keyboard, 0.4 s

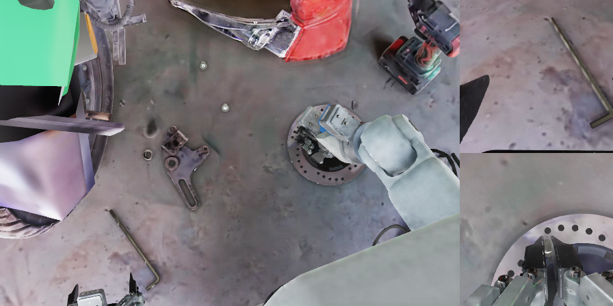R 145 1173 303, -40 88 26, 55 0 84, 7. L -236 1100 12, -14 71 69, 98 0 20, 100. Camera 1201, 0 97 23, 100 0 0

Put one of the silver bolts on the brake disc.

R> a1 f1 z15
